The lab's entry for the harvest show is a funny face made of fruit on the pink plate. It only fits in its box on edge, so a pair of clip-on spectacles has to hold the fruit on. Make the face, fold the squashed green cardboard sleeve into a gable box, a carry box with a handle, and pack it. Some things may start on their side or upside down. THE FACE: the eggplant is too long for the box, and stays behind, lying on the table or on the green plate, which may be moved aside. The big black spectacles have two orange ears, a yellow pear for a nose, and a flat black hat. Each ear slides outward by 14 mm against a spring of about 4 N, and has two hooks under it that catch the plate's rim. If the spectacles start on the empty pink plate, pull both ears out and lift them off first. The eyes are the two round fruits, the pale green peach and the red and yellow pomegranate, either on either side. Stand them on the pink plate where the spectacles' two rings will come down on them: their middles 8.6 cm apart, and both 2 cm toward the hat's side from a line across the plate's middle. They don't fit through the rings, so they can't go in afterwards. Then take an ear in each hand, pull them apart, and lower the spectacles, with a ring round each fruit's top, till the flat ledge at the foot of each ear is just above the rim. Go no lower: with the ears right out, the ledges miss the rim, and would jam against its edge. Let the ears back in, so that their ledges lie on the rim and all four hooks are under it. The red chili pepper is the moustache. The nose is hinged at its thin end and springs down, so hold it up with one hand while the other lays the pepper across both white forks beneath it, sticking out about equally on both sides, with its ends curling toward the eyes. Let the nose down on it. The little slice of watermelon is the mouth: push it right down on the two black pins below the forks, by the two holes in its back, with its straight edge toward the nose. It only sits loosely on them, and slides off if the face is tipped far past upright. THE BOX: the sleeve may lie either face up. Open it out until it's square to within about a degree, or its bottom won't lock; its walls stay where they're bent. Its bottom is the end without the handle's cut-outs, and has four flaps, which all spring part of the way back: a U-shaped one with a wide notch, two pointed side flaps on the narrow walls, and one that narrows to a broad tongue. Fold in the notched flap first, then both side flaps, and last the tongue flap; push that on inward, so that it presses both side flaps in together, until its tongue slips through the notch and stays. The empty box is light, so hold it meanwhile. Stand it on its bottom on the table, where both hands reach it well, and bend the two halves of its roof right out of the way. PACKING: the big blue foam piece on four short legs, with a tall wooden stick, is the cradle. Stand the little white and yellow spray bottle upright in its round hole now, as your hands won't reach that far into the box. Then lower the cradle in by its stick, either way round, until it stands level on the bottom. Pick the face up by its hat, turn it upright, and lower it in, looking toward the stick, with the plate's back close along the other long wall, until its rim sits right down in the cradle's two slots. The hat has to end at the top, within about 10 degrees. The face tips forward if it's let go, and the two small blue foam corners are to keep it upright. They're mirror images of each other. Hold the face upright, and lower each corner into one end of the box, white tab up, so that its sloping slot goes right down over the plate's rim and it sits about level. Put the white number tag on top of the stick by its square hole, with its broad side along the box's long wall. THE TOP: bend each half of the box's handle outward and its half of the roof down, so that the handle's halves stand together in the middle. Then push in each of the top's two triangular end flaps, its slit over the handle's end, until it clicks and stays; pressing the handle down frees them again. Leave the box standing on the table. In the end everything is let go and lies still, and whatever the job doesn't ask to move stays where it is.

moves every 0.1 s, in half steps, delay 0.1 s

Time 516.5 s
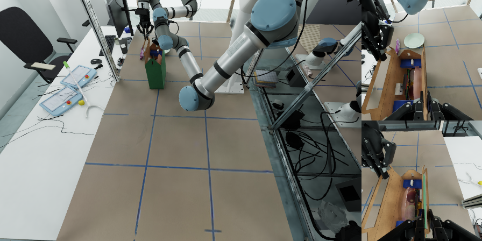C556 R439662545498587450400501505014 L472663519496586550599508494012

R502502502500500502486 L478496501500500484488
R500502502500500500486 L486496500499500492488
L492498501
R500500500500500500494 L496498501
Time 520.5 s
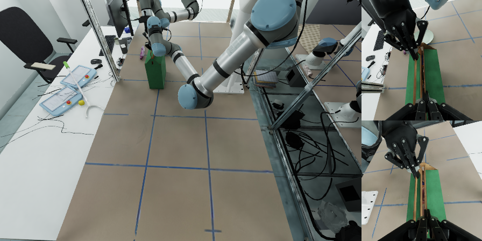C556 R451673545514585449402520505004 L456672520486585551598520494004

R504508497499500496497 L502514500
R502508498 L502514500
R502508498 L502514500
R502508498499498496497 L502514500500500502497
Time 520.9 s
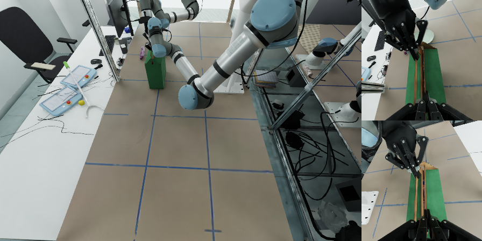C556 R451673545515585449402521506004 L456673520484585551598521494004

R502508498 L502514500
R502506498 L504512499
R502502498 L504510499
L504508499
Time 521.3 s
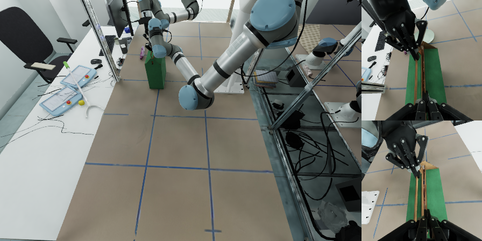C556 R451675545517585449403522505004 L456674520484584551597522494004

L504508499
L504506499
L504506499
L504504499
L504504499
L502504500
R500500498500500500514 L502504500500500500514
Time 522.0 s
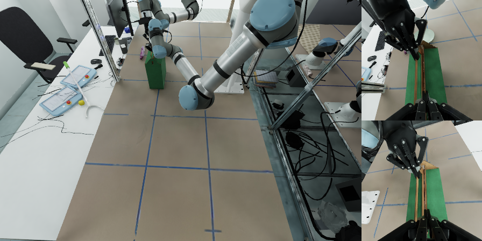C556 R451675545517585449403523505004 L456675520484584551597522494004

R500500498500500500506 L502502500500500500505
R500500498500500500506 L502502500500500500505
R502500500500500500506 L504502501500500500505
L502502500
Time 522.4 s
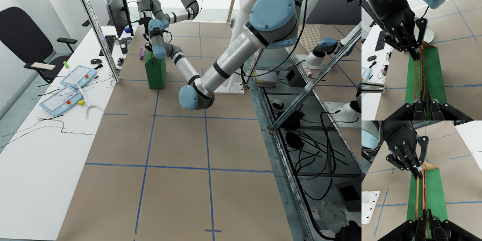C556 R451674545517584449403523505011 L456675520483584551597522494012

hold
hold
hold
hold
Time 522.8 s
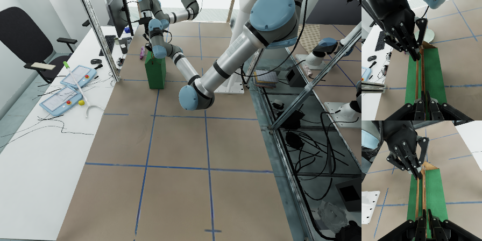C556 R451674545517584449403523505009 L456675520483584551597522494009

R498502502
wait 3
R492464527498502502500 L509462477
R487428554 L516422453
R491428564493502507505 L514424454
R495440567489502510505 L509438462
R502464560486502512505 L505462477
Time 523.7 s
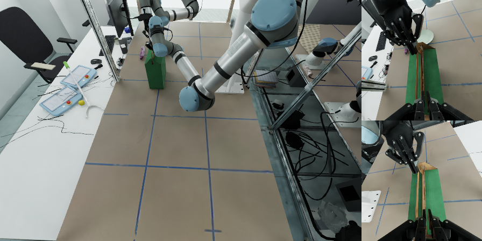C556 R451669549516584448402522505009 L458669516484584551597522494009

R507480553484502514505 L502480488
R509490551484502514500 L499490494
R511494549484502516500
R513498549484502516504 L497504505495500497514
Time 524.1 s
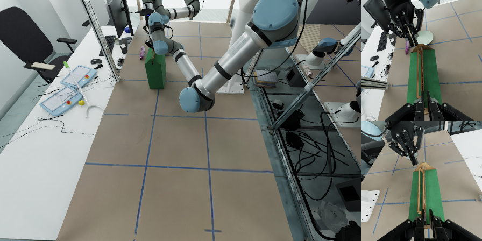C556 R452666557511581443401516505015 L459665513484584551597522494009

R513500549484502516500 L493508511491500495514
R513500549484502516500 L492508515487500494514
R513502549484502516500 L490508517485498492514
R513502549484502516500 L490508517483498490500
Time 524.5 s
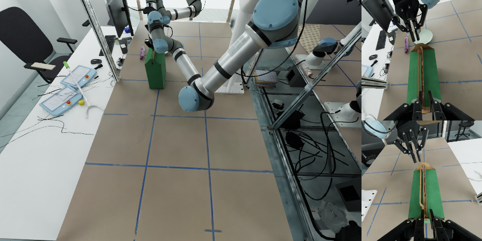C556 R453667562505578437401510505019 L458665514485587548598520494023

R512502547484502516500 L490508517483498490500
R509512539486502514500 L492508517484498490513
R508520531489502510500 L492508517484498490513
R506530525491502507500 L492508517485498492513
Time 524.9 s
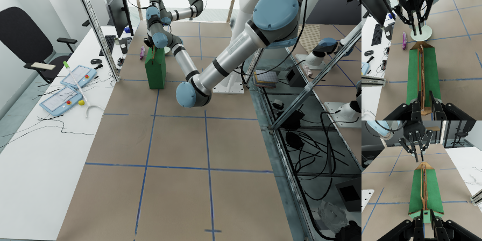C556 R455668567500574433400504505019 L458665515488590541599516493023

R505540522493502507500 L492508517485498492513
R506544515495500505500 L492506517485498492500
R506548515495500505500 L493508519485498492500
R504548514495500505500 L493508519485498492500
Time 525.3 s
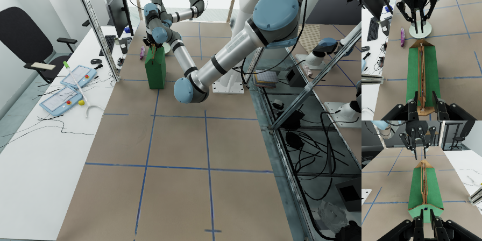C556 R455672569497572431400502506019 L457665517491593536599512493036

R504538512 L494508517489500493500
R503526508 L491510523480498489513
R503514504 L488510530470498484513
R500508502 L490510528474498483513
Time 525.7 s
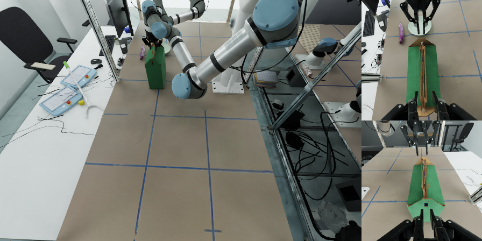C556 R456676571496571429400500506019 L456665518494595530599508494036

L492520527478498487517
L495530523484498490508
L497542521489500493500
L499548520491500495500
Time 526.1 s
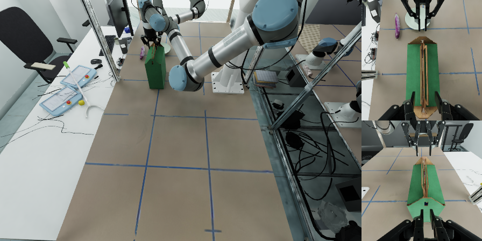C556 R456677571496571429400500506019 L455666520499598521600502494050

L499552520494500497500
L500550518494500497500
L500548518
L500544516
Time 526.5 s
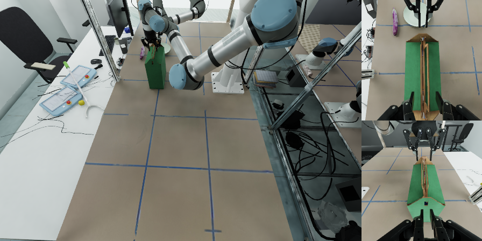C556 R455677571496571429400500506019 L454671522501598518600500495053

L500542514
L500538514
L500536512
L502534512
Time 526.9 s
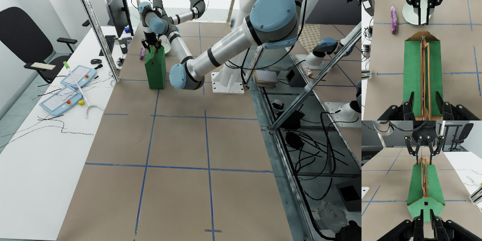C556 R456677571496571429400500506019 L454675523501598517600499495053

L501534510
L501532508
L501530508
L501528508
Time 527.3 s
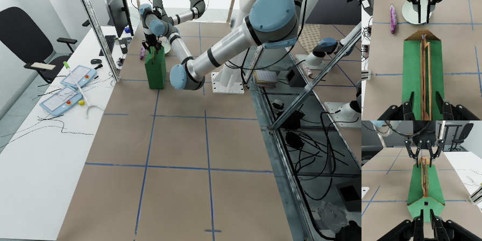C556 R456677571496571429400500506019 L455678524501598517600500494053

L501526506
L501526506
L501524506
L501524506
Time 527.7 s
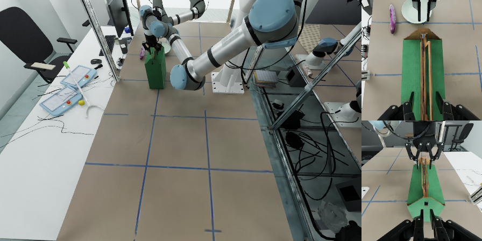C556 R455677571496571429400500506019 L455680524501598517600500494053

L501522506
L501520506
L501520506
L501520506
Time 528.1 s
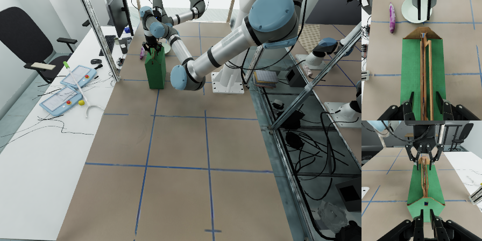C556 R455677571496571429400500506019 L455681524501598517600500494053

L501520506
L501520506
L501520506
L501520506
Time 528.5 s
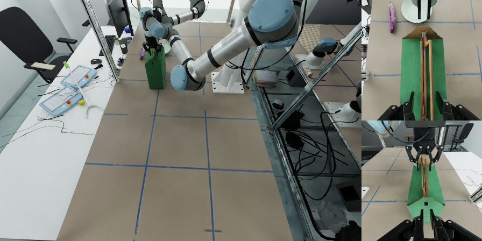C556 R456677571496571429400500506019 L455682524501598517600500494053

L501520506
L501520506
L501518506
L501516506
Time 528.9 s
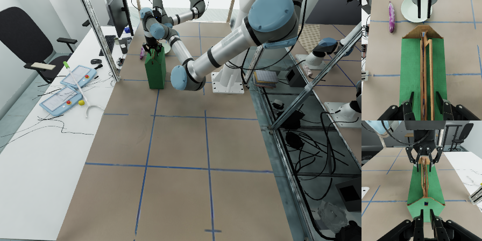C556 R456677571496571429400500506019 L455683525501598517600500494053

L501514504500500500460
L501512504500500500460
L501512504500500500460
L501510504
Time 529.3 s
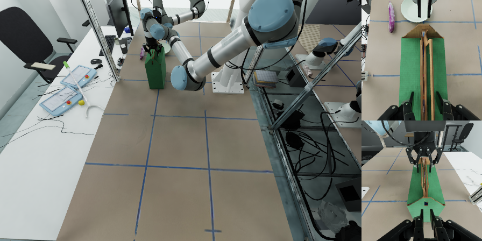C556 R456677571496571429400500506019 L455684525501598517600500494046

L500508502500500500460
L500508502500500500476
L500506502500500500488
L500506502500500500488
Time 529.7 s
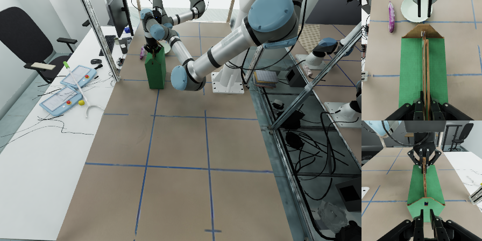C556 R456677571496571429400500506019 L455684525501598517600500495010

L500506502500500500493
L501506504500500500493
L501506504500500500493
L501504504
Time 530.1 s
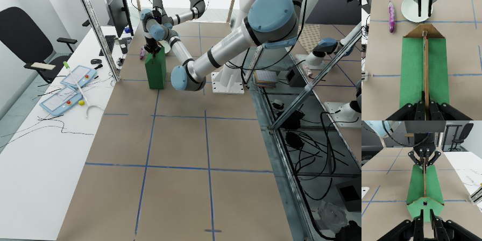C556 R456677571496571429400500506019 L454684525501598517600500495007

L502502502
L502502502
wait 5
R501500492
R502500484
R501498476
R502498469
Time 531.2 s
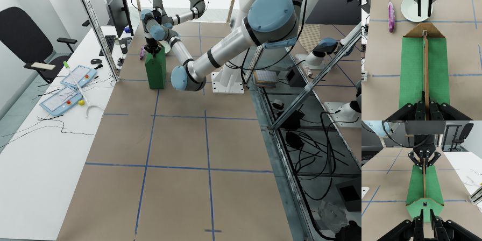C556 R456677570496571429400500506019 L455685525501598517600500495006

R502498467
R502498467
R502498469
R501498476
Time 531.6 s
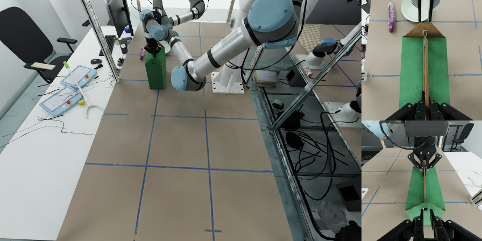C556 R456677567496571429400500506019 L455685525501598517600500495006

R501500478
R499500480
R499502480
R500502484
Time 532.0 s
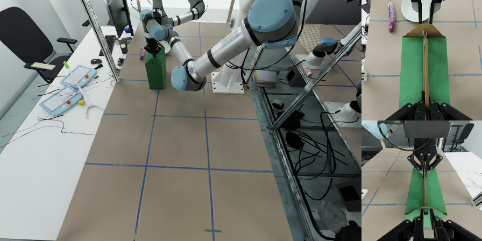C556 R456677564496571429400500506019 L455685525501598517600500495006

R500504484
R498504486
R498504486
R498504486
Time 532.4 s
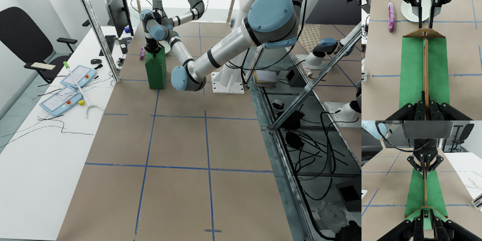C556 R456677562496570429400500505019 L455685525501598517600500495006

R499504490
R499504490
R499504490
R499504490
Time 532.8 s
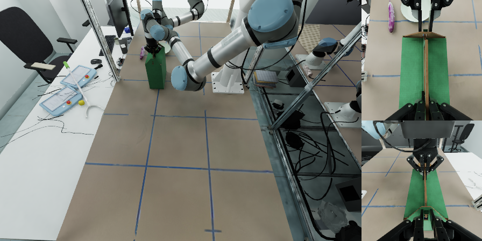C556 R456677561496570429400500505019 L455685525501598517600500495006

R499504490
R501504492
R501504492
R499504494
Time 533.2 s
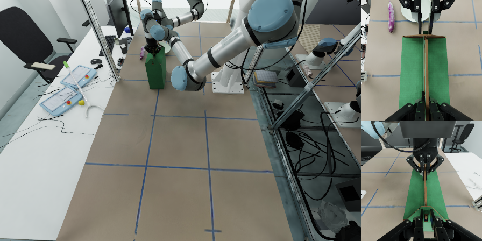C556 R456678560496570429400500505019 L455685525501598517600500495006

R499504492
R499506492
R499506492
R499506492
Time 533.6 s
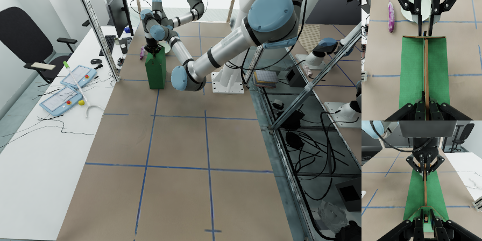C556 R455678559496571429400500505019 L455685525501598517600500495006

R499506492
R499506492
R499504494
R499502496
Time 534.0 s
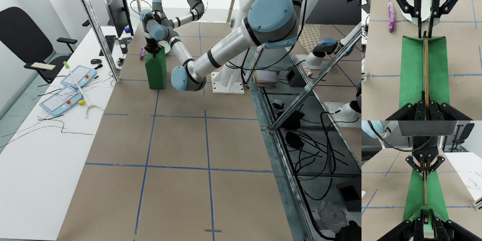C556 R455679559496571429400500506019 L455685525501598517600500495006

R501502496
hold
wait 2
R503476524500500500520
R505452548500500500520
